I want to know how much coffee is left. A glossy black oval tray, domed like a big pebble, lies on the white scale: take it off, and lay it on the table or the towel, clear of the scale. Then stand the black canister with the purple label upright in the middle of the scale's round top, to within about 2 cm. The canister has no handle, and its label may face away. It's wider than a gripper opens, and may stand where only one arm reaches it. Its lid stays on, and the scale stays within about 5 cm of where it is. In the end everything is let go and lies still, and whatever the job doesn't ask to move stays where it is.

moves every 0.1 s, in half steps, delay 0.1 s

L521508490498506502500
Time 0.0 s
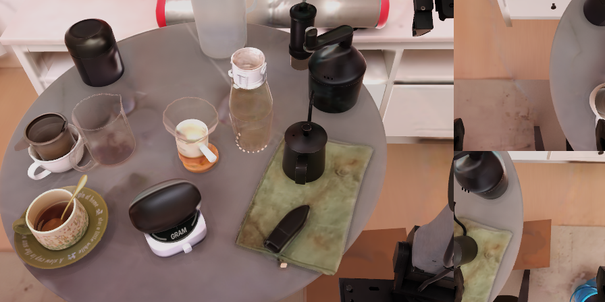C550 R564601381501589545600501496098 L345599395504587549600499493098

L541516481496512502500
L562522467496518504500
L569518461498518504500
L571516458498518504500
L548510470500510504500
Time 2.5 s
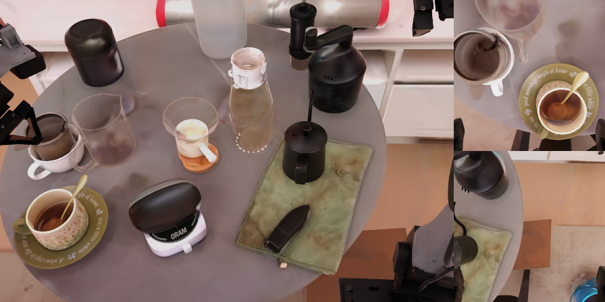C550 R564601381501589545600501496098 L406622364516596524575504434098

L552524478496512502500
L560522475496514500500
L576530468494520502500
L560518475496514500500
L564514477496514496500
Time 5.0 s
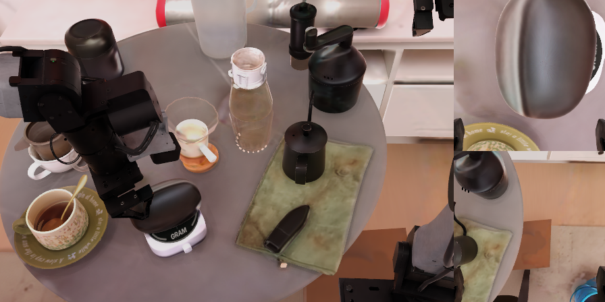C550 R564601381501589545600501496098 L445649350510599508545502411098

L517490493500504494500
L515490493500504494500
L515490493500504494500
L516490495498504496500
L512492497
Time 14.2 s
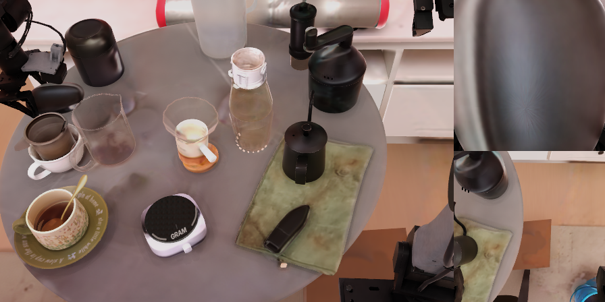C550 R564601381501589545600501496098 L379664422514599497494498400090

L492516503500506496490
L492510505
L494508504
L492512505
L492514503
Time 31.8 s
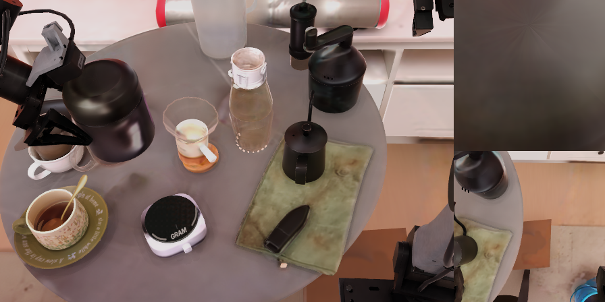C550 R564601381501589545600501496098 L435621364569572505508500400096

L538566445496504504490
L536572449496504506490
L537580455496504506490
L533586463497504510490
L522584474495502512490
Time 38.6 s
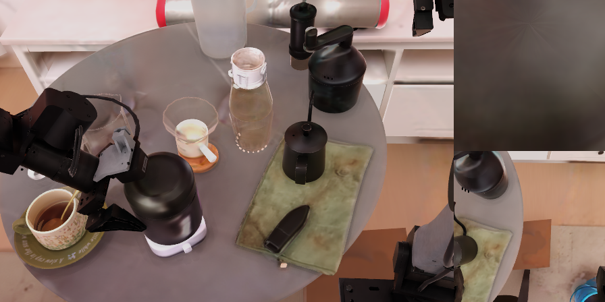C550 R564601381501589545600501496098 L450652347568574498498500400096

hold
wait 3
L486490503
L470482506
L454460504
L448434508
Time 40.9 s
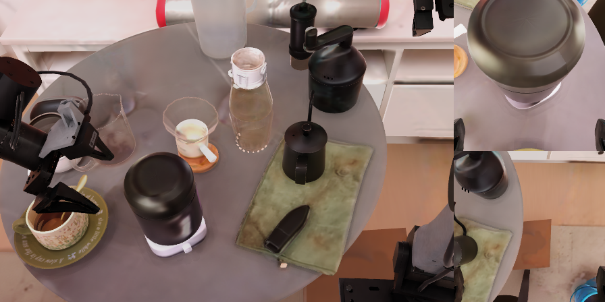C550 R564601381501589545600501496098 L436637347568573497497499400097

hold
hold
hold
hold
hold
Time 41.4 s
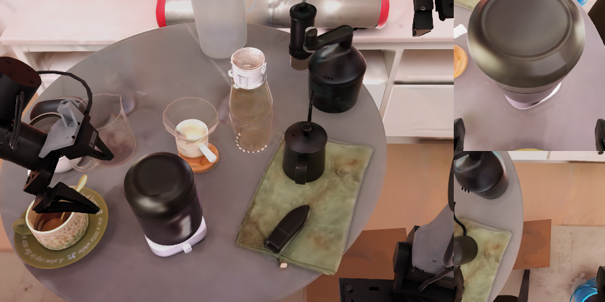C550 R564601381501589545600501496098 L436637347568573497497499400097

hold
hold
hold
hold
hold
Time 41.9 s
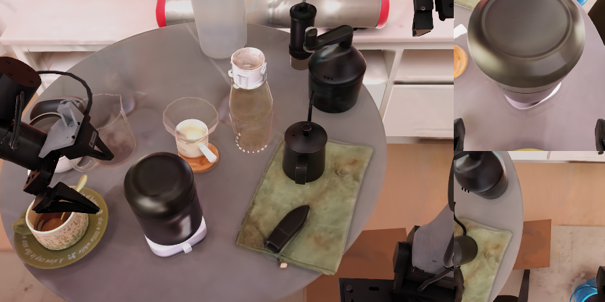C550 R564601381501589545600501496098 L436637347568573497497499400097

done
